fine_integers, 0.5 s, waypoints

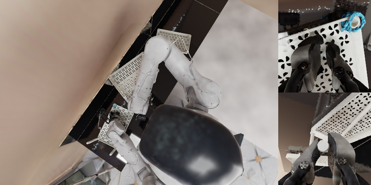R 247 -161 161, 0 -30 -95, 97 22 -7, 10. L 398 9 56, 37 -38 -85, -24 -92 31, 4. Camera 210 -18 1196, 8 -16 -98, -91 -42 0
24696,-16105,16114,18202,22990,-3581,1009,39785,936,5648,27046,-2489,5892,419

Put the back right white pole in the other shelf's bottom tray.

27942,-17716,11202,18014,21265,-3359,0,39735,1004,5620,27057,-2489,5893,416
